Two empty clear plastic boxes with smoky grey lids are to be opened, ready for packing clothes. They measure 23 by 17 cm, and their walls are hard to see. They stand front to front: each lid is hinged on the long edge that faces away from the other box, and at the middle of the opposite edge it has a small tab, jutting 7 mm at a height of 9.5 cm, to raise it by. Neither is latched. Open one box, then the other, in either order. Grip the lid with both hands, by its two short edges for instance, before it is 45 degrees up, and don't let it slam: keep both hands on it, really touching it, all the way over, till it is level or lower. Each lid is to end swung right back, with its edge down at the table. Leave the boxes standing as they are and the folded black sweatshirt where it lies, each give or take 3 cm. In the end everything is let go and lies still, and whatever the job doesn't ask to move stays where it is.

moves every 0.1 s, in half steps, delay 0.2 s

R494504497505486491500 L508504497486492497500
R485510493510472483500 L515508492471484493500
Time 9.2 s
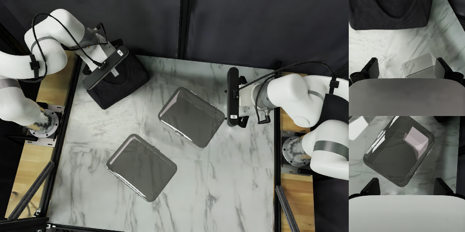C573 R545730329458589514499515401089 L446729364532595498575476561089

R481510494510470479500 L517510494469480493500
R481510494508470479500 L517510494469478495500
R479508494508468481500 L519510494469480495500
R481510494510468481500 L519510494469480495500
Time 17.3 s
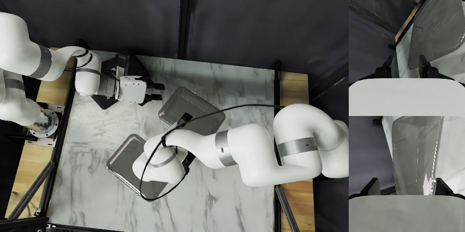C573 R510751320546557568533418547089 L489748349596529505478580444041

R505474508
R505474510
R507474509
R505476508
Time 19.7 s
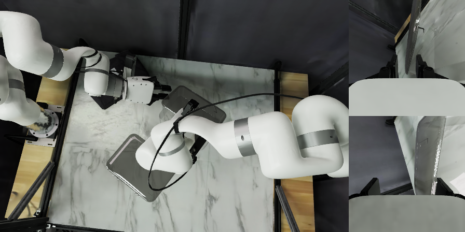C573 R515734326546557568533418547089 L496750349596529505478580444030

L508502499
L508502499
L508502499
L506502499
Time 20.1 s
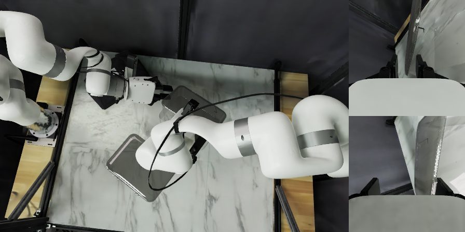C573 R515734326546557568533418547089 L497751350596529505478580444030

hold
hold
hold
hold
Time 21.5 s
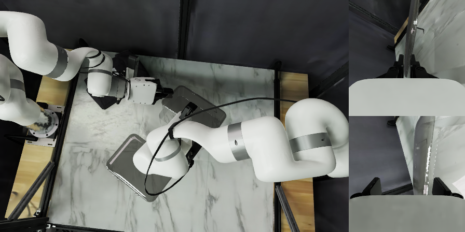C573 R513737324548553569531415544083 L498751349596529505478580444009

R495506492502500498490 L500500500500500500495
R495508492502498500490 L500500500500500500495
R495506494502498500490 L500500500500500500505
R497506494502500498490
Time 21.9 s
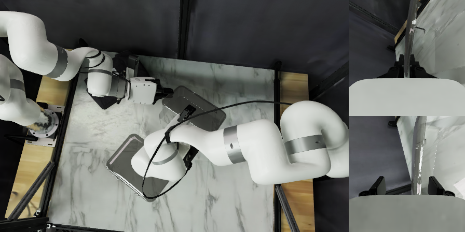C573 R513738323549552570530415543069 L498751349596529505479580444009

R497506494502500498490
R495506492502500500490
R495504492502500500490
R495506494502500500490
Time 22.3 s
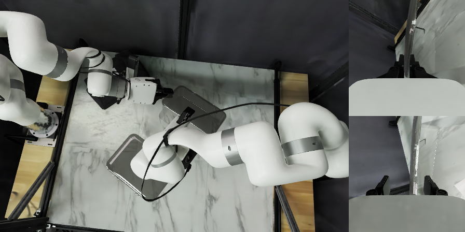C573 R512739323549550571529414541056 L498751349596529505479580444009

R495506494502498500490
R497504494502498498490
R497504494500500498490
R497506494500500500490
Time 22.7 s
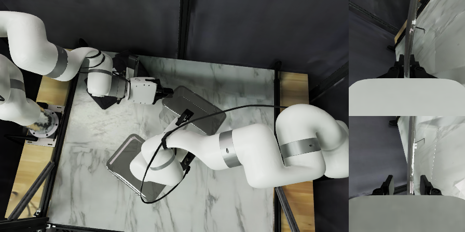C573 R512739322549549572528413540043 L498751349596529505479580444009

R498504496502500500490
R498502496502500500490
R498502498500500500490
R500500498500500500490
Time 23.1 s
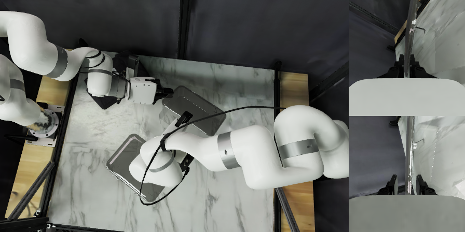C573 R511740321550548572528412540030 L498751349596529505479580444009

R500500498500500500490
R500502498500500500490
R500502498500500500490
R500500500500500500492
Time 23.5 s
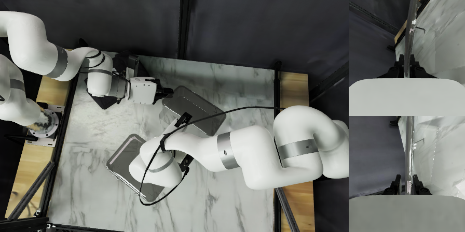C573 R511740321550548572528412540017 L498751349596529505479580444009

R500500500500500500494
R500500500500500500495
R500500500500500500495
R505490506496498502495 L502496504492498503500
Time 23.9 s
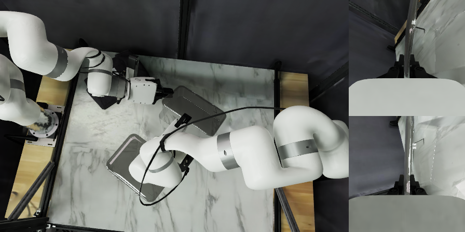C573 R511740321550548572528412539009 L498751349596529505479580444009

R509482511494498505505 L505492508484496504500
R512476515493498507500 L507486509482496504500
R510476515493498507500 L505488510482496504500
R512476517493498507500 L507488509484496504500
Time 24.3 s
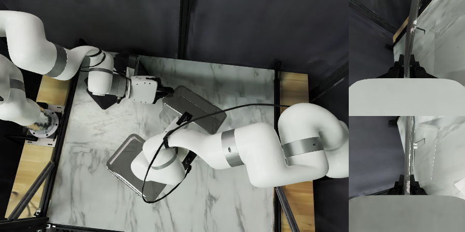C573 R512738323547552571529415543009 L498750350595532504478574436009

R514480517493498507500 L507488511484496506500
R514478519494500505500 L507488511483496506500
R514478519494500505500 L507488511482496504500
R514482519493498507500 L507490511484496504500
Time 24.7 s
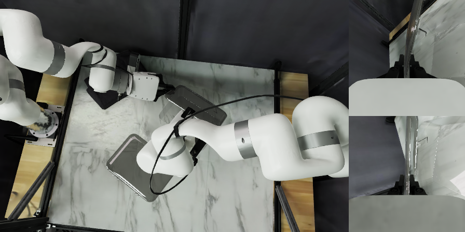C573 R515733326544558569533418547008 L500747352593536502477563426008

R514482521493498507500 L507490511484496504500
R516482520493500507500 L507490511484496504500
R516484520493500507505 L507490511484496506500
R516484520495498507500 L509490513484496506500
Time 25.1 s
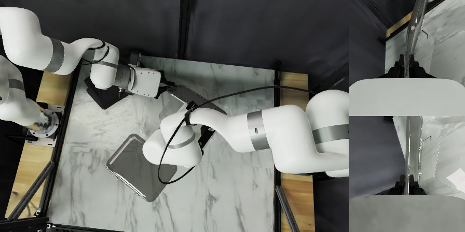C573 R517730330540563566536423552007 L501745354592539500478553418007

R516486520495498507500 L509490513484496504500
R518486522492498505500 L509492513482496504500
R518486522492500505500 L509492513484498504500
R516488520493500507500 L509492513484498504500
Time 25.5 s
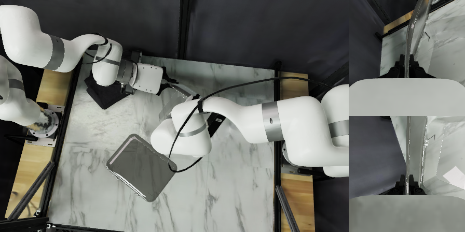C573 R520727334536568564539427557006 L503744356591542497478540411007

R516490522493498507500 L510494515484496506505
R518490522493498507500 L510494515484496506500
R518490522493500507500 L510494515484496504500
R518492522495500507500 L510494515484496504500
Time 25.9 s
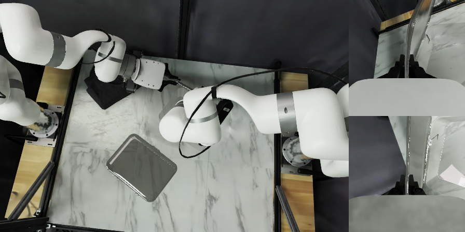C573 R523724339532573560542432561006 L504743358589545493479528406007

R518492522495498507500 L510496515484496506500
R518494522493498507500 L510494515484494506500
R519494524493500507500 L510494515486494503500
R521496524493500507500 L510496515486496503500
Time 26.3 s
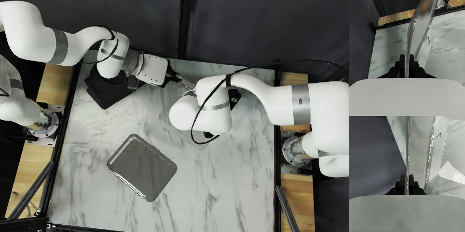C573 R526723343527578557544438565007 L506742361587548490481515403007

R521496524493500507500 L512498515484496504500
R521496524493500507500 L512498515484496504500
R519498524495500507500 L510498515486496503500
R521500524495500507500 L510498515486496503500
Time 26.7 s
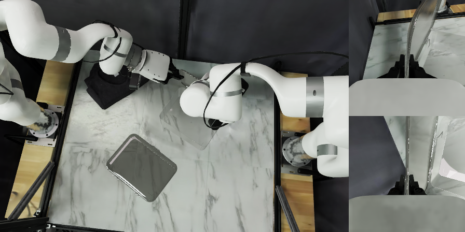C573 R529722348522582552547444568007 L508742364586549487484503401007

R521502524493500507500 L510498515484496504500
R521502524493500507500 L510498515484496504500
R521502524493500507500 L510500515486496503500
R521504524493500507500 L510500515486496503500
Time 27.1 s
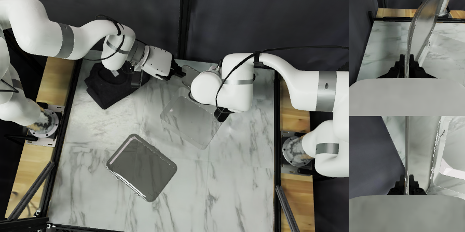C573 R532722352517586548549450571008 L510742366585551484487491401007

R521506524495500507500 L510500517484496506500
R521506524495500507500 L510502517484496504500
R520508522493500507500 L512502515486496503500
R520510522493500507500 L510502515486494503500
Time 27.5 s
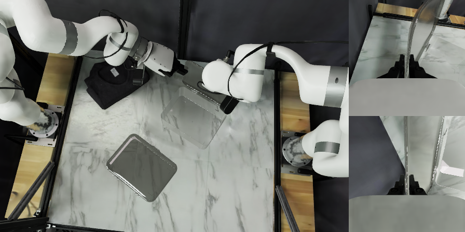C573 R535723357512589544551456574008 L511742369584551480490480403007

R521510524492500505500 L510504515486494503500
R521512524492500505500 L510504515486496503500
R520512522495500507500 L510504515486496503500
R520514520495500507500 L509506513486494503500
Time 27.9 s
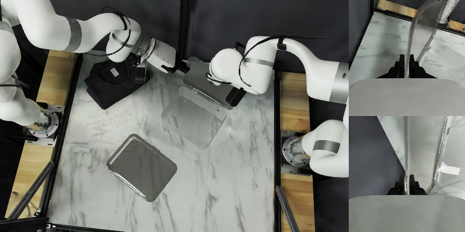C573 R539724362507592539553463577009 L513743372583552478494469405007

R520516520493500507500 L509506513486494503500
R518516520493500507505 L509508513484496504500
R518516520492500505500 L509508513486496503500
R518518520492500505500 L508508515486494503500
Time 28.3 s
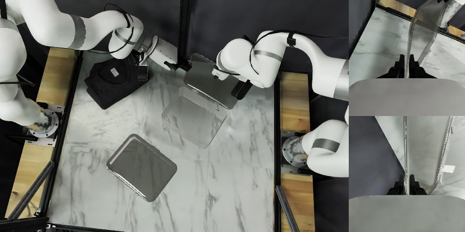C573 R542726366501594535554470579010 L515744374582551475498459409007

R518518520495500507500 L507508513486494503500
R518520518495502507500 L509510513486494503500
R518520516492502505500 L509510513486494503500
R516520516492500505500 L507510513486494503500
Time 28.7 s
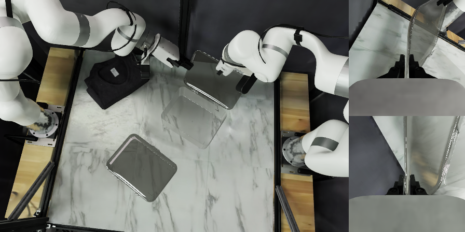C573 R545729370496595531555476580010 L517746376582551473503449414007

R516522518493500507505 L507510513486494503500
R516524516493500507500 L507512511488494503500
R516524516494500505500 L507512511488494503500
R516524514494500505500 L505512512486494503500
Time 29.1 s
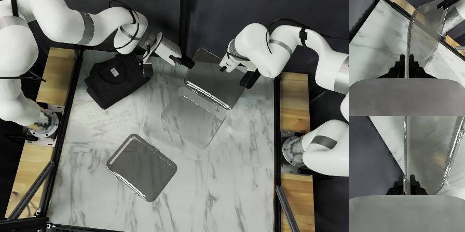C573 R547733374491596526556483581011 L518748378582550472508441419006

R514526515492500505500 L505512512486494501500
R516528514492502505500 L505512512486492501500
R515526512492502505500 L505514512486492503500
R513526511492500505500 L507514511488494503500
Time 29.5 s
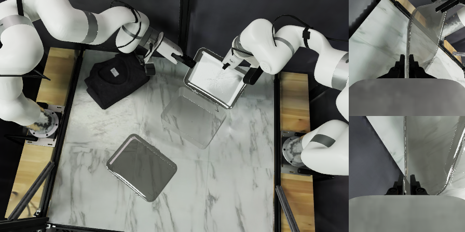C573 R549737378486597522556489582012 L520750380582549471513433427006

R513528513494500505500 L505514512488492503500
R513530513494500505500 L505514512486492503500
R511528511494500505505 L505514510488492503500
R511530509492502505500 L505514510488492503500
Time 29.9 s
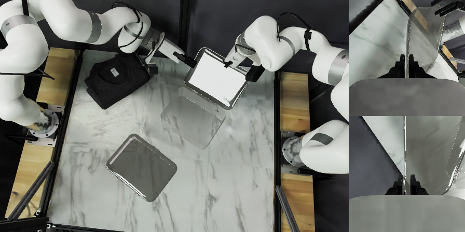C573 R551742380482597518556495582012 L521753382583548470519427434006

R511530507492500505500 L503514510486492503500
R511532509494500505500 L503514510488490503500
R511530507494502505500 L505514510488490503500
R511532505494500505500 L505514508488492503500
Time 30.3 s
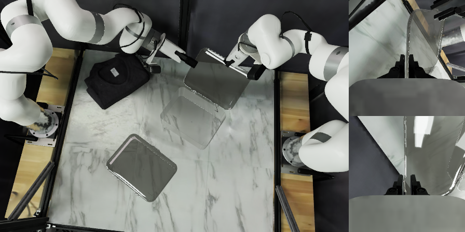C573 R553747383477596514556501583013 L522756383583547471524422443006

R509532505494500505500 L503516508488492503500
R509532505492502505500 L503514508488490503500
R509530505494500505505 L505514508488490503500
R507530505494500503500 L505514506488490503500
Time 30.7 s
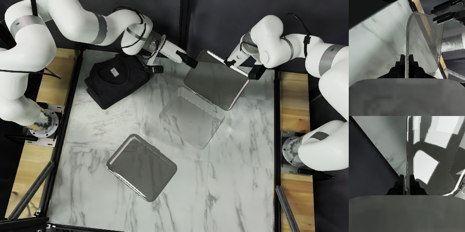C573 R554753384473596510557507582009 L522759384584547472530418452006

R506532503494500503505 L503514506488490503500
R504532504494500505500 L502514504490490503500
R504530502494502505505 L502514504490488503500
R504530500494500505500 L502514504488488503500
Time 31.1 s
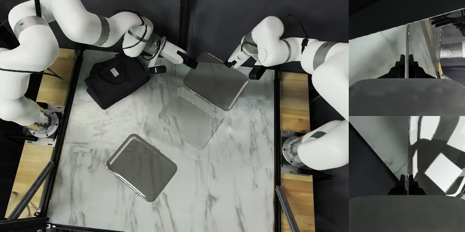C573 R555759385470595507556512582006 L523763385585547474535415462005

R502532500496500504500 L502514504488490503500
R502532500496500502500 L502516502490490505500
R502532498494500503500 L502514502490488505500
R502530498494500505500 L500514502490488505500
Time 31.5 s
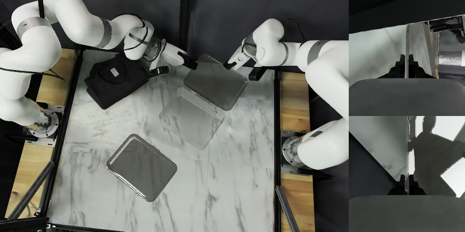C573 R555765385467594504556516581007 L523766385585547477541413472005

R500530496 L500514500490488505500
R500530496496500502500 L500514500490488505500
R499532494494500503500 L500514500490488505500
R500530496496502502500 L500514500490488505500
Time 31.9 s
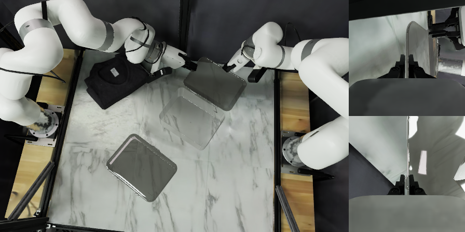C573 R555770385464593502555520581007 L523769385585549482547413483005

R500526496496500502500 L500512500492490505500
R499524492 L500510500494490503500
R499522494498500502500 L500508500494490503500
R497520494498500502520 L500508498492496505500
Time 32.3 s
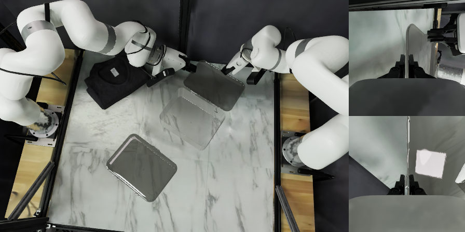C573 R555775385462592500555523580007 L522772385585551486550414492005

R499518494498500500520 L502506498492500505500
R502506496500500498515 L502506500492500505500
R502498498 L500508500491500507500
R502494500 L500508500491500507500
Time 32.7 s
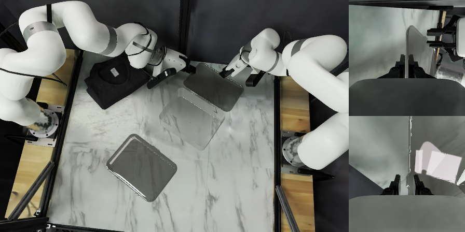C573 R555778384462592499555524580025 L522775385583554484554416499005

R502494500 L500504500494500505500
R500492500 L500502500494500503500
R500490502 L500502500494500503500
R500490502 L500502500496500502500
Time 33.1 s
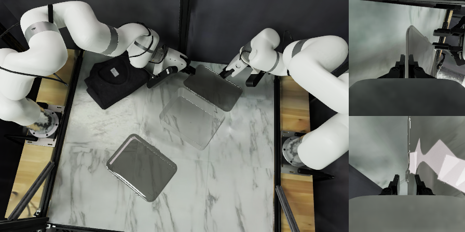C573 R554777383462592499555524580026 L522776384580556481558419504005

R500492502 L502502500496500502500
R502494502 L502502500496500502500
R502496502
R500494502 L500500500498500500500
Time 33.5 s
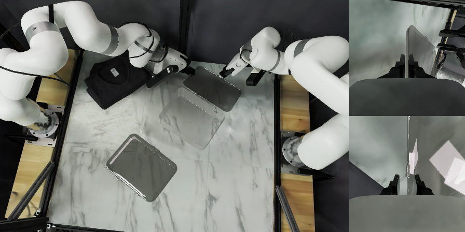C573 R554775384462592499555524580026 L521777384579557479560420506005

R500494500
R500492500 L500500500496500502500
R502492500 L502502500
R502492500 L502500502498500500500
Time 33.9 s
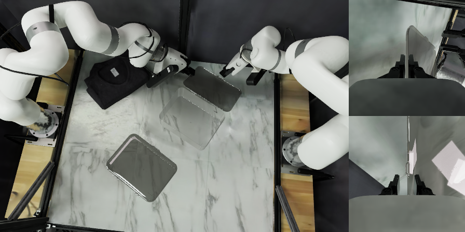C573 R554774384462592499555524580026 L521778383578558478561421508005

R500494500 L500500500496500502500
R500494500 L500500500
R500494500 L502500500
hold
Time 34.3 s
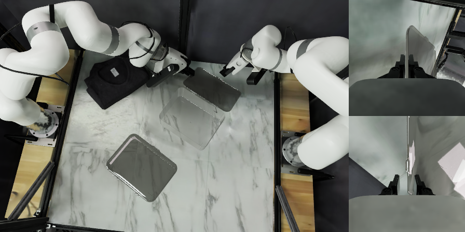C573 R554773384462592499555524580026 L521778383577559476562422509005

hold
hold
hold
L502498502498500500521
L502498502498500500521
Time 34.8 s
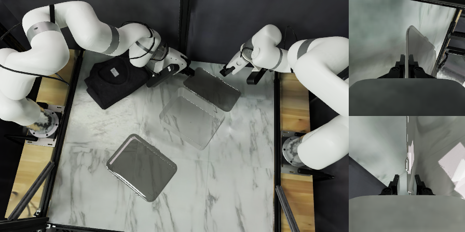C573 R554772384462592499555524580026 L521779383577559476562422509005

L500498502500500500516
hold
hold
hold
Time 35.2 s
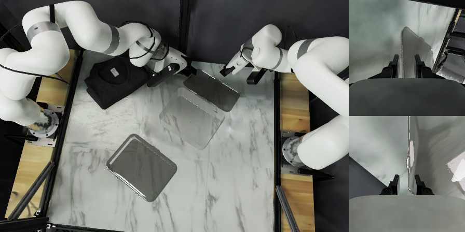C573 R554772384462592499555524580026 L521778383577559476562422510025

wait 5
R497496488 L492496499
R492490479 L482492500
R489488475 L478490498
R490488477 L478492498
R489488475 L479490496500502500500
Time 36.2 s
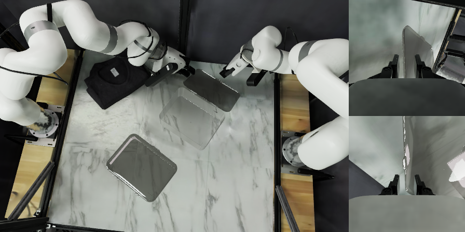C573 R553771380462592499555524580026 L518777383577559476562422510025

R489488475498500500500 L481488496502506498500
R489488473 L481486496502506498500
R489490475 L480488498502506498500
R489490475498500500500 L483486494502508498500
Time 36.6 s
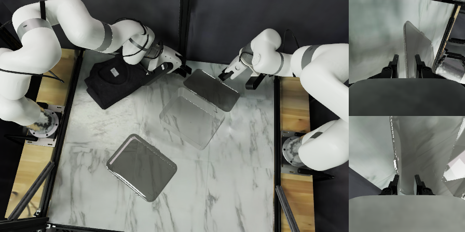C573 R551768375462592498556525579026 L514775383577558474562422507025

R489490475 L483486492502510498500
R489488475498500500500 L485484491502510496500
R489490473 L485486493502510496500
R489490475498500498500 L487488487502510498500
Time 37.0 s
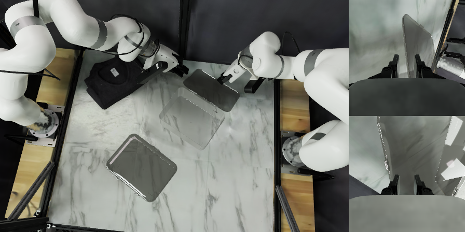C573 R549766370462592497556526578026 L511771381577557470560420502025

R489490473 L488486485502510498500
R489488475498500500500 L488486483502510496500
R489490475 L488488485502510496500
R489490475498500498500 L488490483502510498500
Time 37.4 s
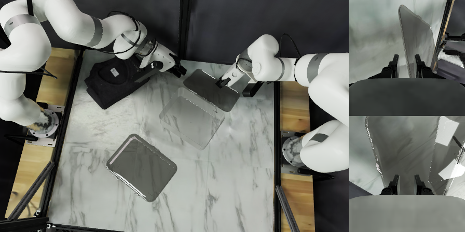C573 R547764365462593496557527578026 L509768378575555464558418496025

R489490473 L492490483502510498500
R487490475498500498500 L492490481502510496500
R489490475 L492490481502510496500
R489490475500500498500 L492490481502512498505
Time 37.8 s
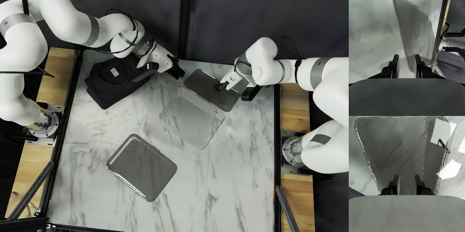C573 R545762360464593494558527577026 L507766374574554459555417490025

R489490473 L492490481502512498505
R487492471498502498500 L492490481502510498500
R489492473 L492492481502510498500
R489492475 L494492479502512496505
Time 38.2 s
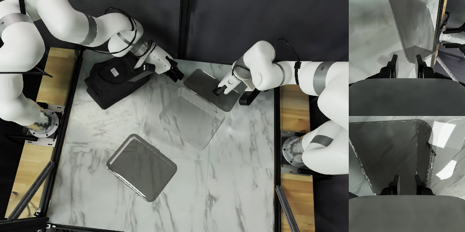C573 R543760355465594494560527575026 L505764370571553454553417485030

R489494473500500498500 L494492479502512496505
R487494473 L494492481502510498500
R487492473500500498500 L494490481502510498500
R489494473500502498500 L494490479502512496507
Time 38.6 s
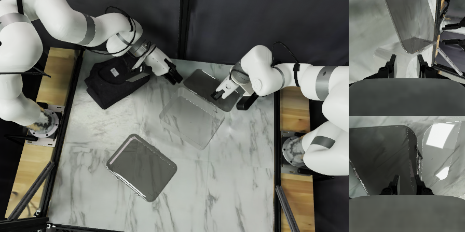C573 R541759349466594494561527575026 L504763366568552449549416479034

R487494473 L494490479502512496507
R487494473500502498500 L494492481500512498505
R489494475 L494490481502512498500
R489496473500500498506 L494490483502510498507
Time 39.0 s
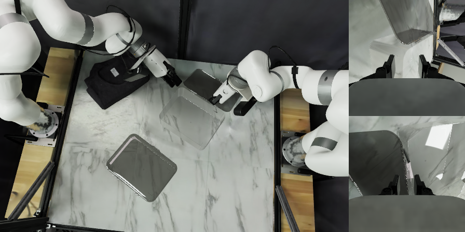C573 R538758344468594494563526573026 L502761361564551443545415474041

R487496473502502496506 L494490479502510498507
R487494473 L494492479502512498505
R487494473500500498500 L494490479502512496500
R487496473502502498500 L494490481502512496507
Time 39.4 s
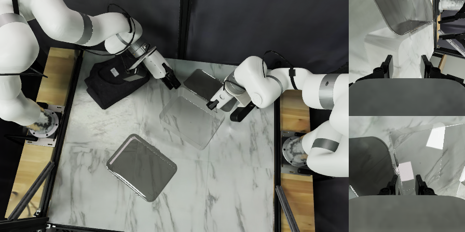C573 R536757339469595495564524573031 L501759357560551439542414470047

R485496473 L494490479502512498507
R487496473502502498500 L496490478502512498505
R489496475 L496488480502512498500
R487496473504502498500 L494490481502512498508
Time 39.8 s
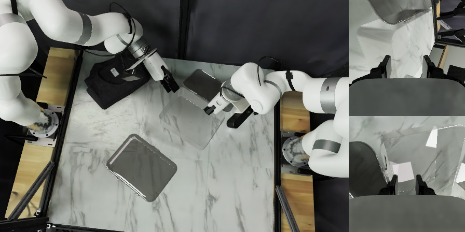C573 R534756333471596497567522571031 L499757353556551434537414465054

R487496473 L494488481502512496507
R487496471504502500500 L494490479500512496505
R487496473504504498500 L496490480500512498500
R487498473504502498505 L496490480502512498508
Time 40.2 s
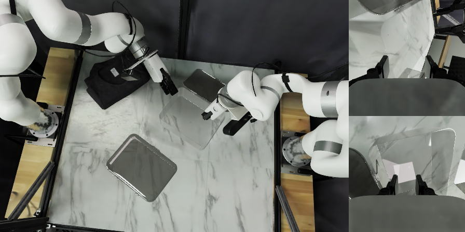C573 R531755328472596500569520570031 L498755349551550430532413461060

R485498473506502499505 L496490480502512498508
R487498473506502499500 L494490479502512498505
R487498473504502500500 L494488481502512498500
R487498473506504499500 L494488481502512498507
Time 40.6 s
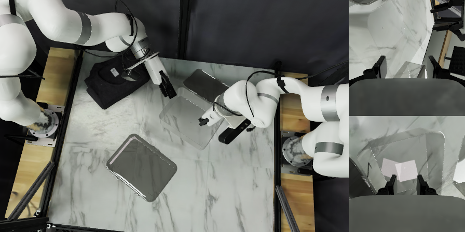C573 R529755323474596504571516568035 L496753345545550426527413458067

R487498473506504499500 L496488480502512496507
R487498471506502501500 L496490478502514498505
R487498473506502501500 L494490481502512498500
R487500473506502501500 L496488480502512498506
